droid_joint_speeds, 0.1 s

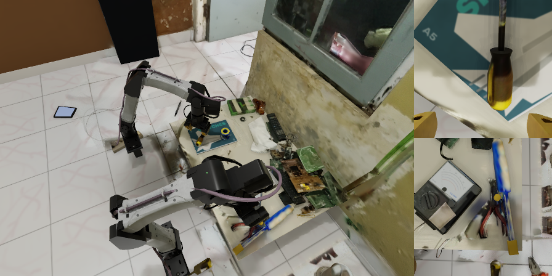R joints -12 76 98 -83 -6 -11, 276 -349 316, 50 1 -86, 2 -100 1, 94. L joints -32 114 93 -72 -1 -73, 312 118 93, -2 5 -100, 65 -76 -5, 61. Camera 55 -517 938, 26 54 -80, 90 -44 0

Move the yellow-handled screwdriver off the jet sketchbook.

[0.00, 0.00, 0.00, 0.00, 0.00, 0.00, 0.00, -0.01, 0.02, 0.00, 0.02, 0.00, -0.01, 0.36]
